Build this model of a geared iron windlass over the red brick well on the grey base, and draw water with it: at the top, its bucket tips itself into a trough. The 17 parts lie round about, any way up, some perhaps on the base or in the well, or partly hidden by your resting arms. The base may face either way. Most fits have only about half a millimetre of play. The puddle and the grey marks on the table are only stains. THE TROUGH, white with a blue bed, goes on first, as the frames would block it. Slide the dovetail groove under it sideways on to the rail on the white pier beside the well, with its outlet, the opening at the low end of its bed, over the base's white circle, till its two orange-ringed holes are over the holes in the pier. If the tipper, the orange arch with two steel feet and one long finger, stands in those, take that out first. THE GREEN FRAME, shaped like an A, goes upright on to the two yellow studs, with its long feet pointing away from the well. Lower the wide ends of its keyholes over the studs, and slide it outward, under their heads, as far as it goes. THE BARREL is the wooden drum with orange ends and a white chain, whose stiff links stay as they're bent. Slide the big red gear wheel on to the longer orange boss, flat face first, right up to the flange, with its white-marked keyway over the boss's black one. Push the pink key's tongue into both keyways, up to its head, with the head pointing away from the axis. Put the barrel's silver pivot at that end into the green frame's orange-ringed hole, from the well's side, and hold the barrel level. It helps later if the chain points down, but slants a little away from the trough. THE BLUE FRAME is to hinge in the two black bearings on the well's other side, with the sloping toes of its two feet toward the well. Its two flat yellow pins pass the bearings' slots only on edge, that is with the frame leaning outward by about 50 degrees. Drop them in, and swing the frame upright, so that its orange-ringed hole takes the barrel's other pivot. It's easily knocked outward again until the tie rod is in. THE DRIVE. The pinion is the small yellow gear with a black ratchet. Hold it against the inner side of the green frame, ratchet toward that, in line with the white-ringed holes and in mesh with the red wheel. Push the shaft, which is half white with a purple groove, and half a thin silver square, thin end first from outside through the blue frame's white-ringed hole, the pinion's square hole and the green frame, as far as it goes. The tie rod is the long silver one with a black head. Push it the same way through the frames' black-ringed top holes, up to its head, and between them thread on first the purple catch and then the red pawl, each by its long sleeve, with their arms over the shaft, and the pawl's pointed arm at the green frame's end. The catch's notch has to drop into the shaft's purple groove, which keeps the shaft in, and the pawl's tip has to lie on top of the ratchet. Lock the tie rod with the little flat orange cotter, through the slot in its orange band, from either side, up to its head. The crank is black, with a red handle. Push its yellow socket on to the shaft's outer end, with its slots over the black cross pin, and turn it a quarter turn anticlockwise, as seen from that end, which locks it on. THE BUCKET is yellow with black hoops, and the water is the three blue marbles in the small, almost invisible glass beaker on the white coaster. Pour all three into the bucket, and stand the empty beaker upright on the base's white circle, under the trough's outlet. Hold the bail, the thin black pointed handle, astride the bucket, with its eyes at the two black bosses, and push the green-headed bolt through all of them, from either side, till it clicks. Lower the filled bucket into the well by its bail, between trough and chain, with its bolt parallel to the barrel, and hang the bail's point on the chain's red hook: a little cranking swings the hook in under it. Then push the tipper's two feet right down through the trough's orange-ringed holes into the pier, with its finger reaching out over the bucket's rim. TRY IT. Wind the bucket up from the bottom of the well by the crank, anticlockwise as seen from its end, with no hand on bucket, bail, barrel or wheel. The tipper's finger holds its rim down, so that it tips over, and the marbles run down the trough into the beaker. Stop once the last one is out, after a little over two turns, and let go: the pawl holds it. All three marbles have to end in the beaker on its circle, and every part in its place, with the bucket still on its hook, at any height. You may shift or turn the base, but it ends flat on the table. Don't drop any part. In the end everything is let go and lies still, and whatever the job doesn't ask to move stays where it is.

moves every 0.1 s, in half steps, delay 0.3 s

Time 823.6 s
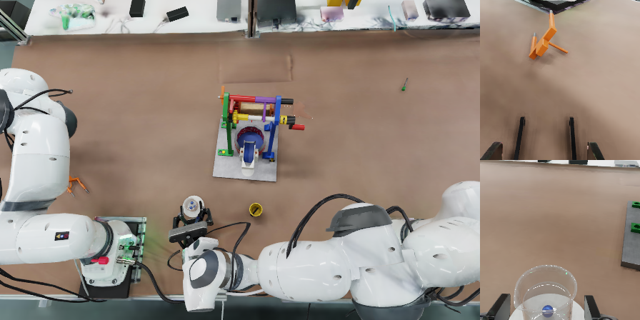C571 R449725283477543587597499526065e561625239 L295729333554559440427497432072e354640328

L502512501508500503500
L502512501506500502500
L503512502506500502500
L503512502506500502500
L503512502506500502500
L503512502506500502500
L503512502506500502500
L501510498506500502500
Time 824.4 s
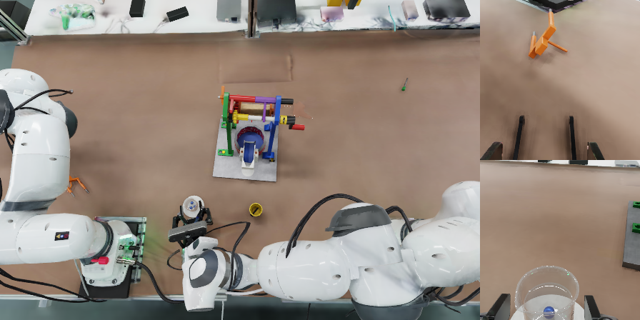C571 R449725283477543587597500526065e561626239 L295730333554560440427498432072e354640328

L499508497
L499504497
hold
hold
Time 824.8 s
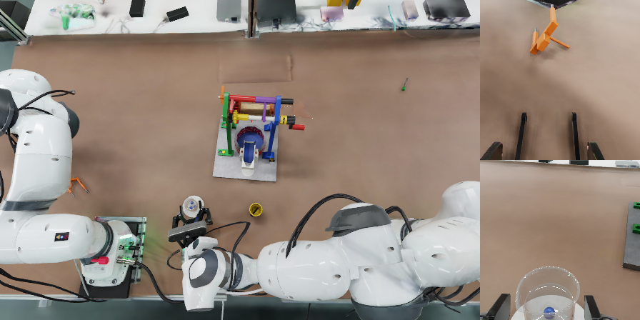C571 R449725283477543587596499526065e561626239 L295731333554561442427499432072e355641328

R500500500500500500460 L500500500502500501460
R500500500500500500460 L500500500500500500460
R500500500500500500460 L503500499500500500460
R500500500500502500460 L503502499500500500460
